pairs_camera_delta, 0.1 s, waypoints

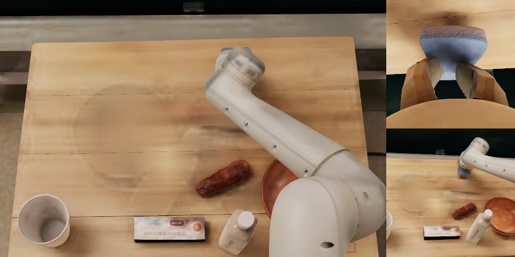R 103 -153 1454, 7 -21 98, -99 -10 6, 65. Camera 1326, 0 -39 -92

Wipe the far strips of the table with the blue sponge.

position x=-105 y=+1 z=-13 rotation rx=+1.0 ry=-1.8 rz=-2.6 grip=-6
